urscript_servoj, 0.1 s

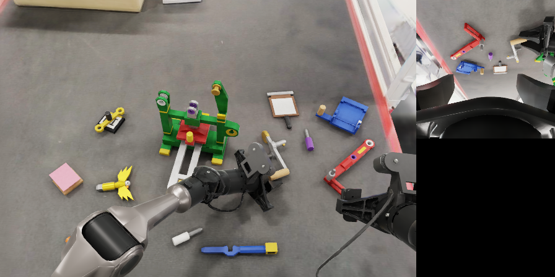R joints -2 60 -52 0 48 0, 278 -313 230, 61 -1 -79, 4 100 2, 85. L joints -42 145 -103 83 -22 -68, 425 -184 22, 35 -79 -51, 92 38 5, 37. Camera 22 -23 795, 56 0 -83, 1 -100 0
servoj([-0.0398, 1.0434, -0.9002, 0.0028, 0.8336, -0.0006]) # right
rq_move(1) # right
servoj([-0.7314, 2.5242, -1.7982, 1.4521, -0.3769, -1.1862]) # left
rq_move(145) # left

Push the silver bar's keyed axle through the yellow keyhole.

rq_move(0) # right
servoj([-0.7322, 2.5189, -1.8011, 1.4378, -0.3708, -1.1705]) # left
rq_move(147) # left
